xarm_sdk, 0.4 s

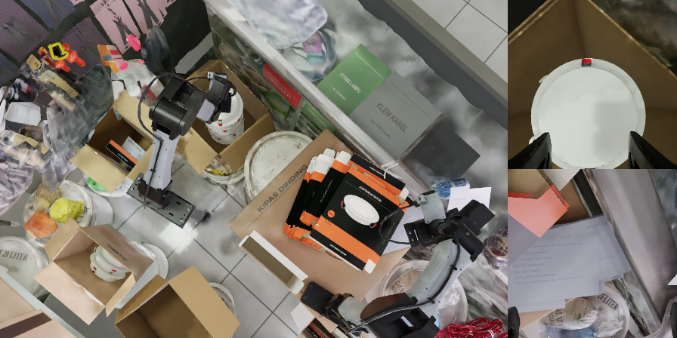R 338 -394 111, 22 1 -98, 75 -64 16, 98. L 413 369 -126, 47 23 -85, 45 -89 0, 51. Camera 53 2 1219, 15 9 -98, 52 -85 0
right.set_servo_cartesian([337.6, -394.3, 111.1, 170.5, -8.5, 50.9])
right.set_gripper_position(850)
left.set_servo_cartesian([413.1, 369.0, -126.0, 179.9, -31.8, 26.7])
left.set_gripper_position(445)

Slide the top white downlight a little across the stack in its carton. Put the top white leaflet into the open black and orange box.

right.set_servo_cartesian([337.0, -394.0, 110.9, 170.5, -8.5, 51.0])
right.set_gripper_position(829)
left.set_servo_cartesian([412.0, 369.0, -127.9, 180.1, -31.6, 26.5])
left.set_gripper_position(440)
